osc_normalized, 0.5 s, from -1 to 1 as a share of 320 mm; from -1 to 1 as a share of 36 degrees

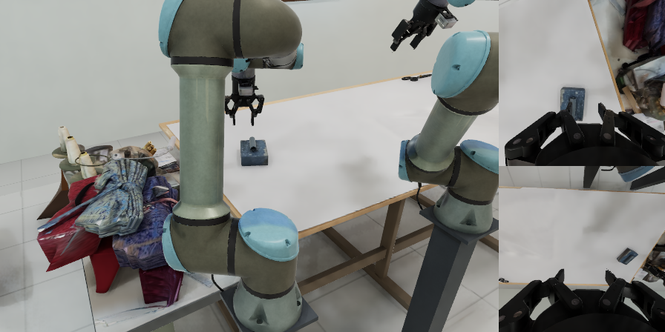R 372 -382 524, 48 1 -88, -2 100 0, 88. L 588 88 283, 8 -1 -100, 36 93 2, 59. Camera -477 620 788, 77 -40 -50, -47 -88 -1

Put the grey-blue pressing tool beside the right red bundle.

[0.000, 0.000, 0.000, 0.000, 0.000, 0.000, -1.00, 0.106, -0.145, -0.186, 0.019, 0.109, -0.089, -0.28]
